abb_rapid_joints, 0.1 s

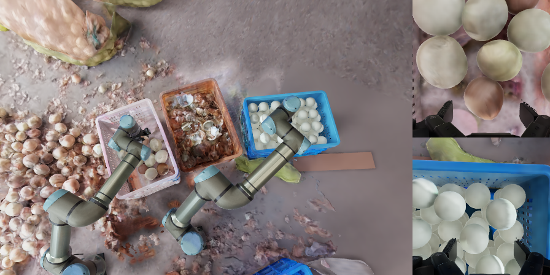R joints 29 -51 36 -77 -90 -53, 482 -904 331, 1 -1 -100, 13 99 -1, 76. L joints 48 -43 55 -104 -89 -49, 687 -125 112, 2 0 -100, -14 99 0, 88. Camera 110 -401 1612, 30 -9 -95, -25 -97 1
T_ROB_R: MoveAbsJ [28.8,-50.5,35.9,-77.2,-90.0,-53.0], vmax, fine, tool0;
T_ROB_R: g_MoveTo 76.0;
T_ROB_L: MoveAbsJ [48.4,-43.2,55.3,-103.9,-89.2,-49.4], vmax, fine, tool0;
T_ROB_L: g_MoveTo 87.6;

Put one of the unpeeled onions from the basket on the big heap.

T_ROB_R: g_MoveTo 75.8;
T_ROB_L: MoveAbsJ [48.4,-42.7,56.2,-105.3,-89.2,-49.4], vmax, fine, tool0;
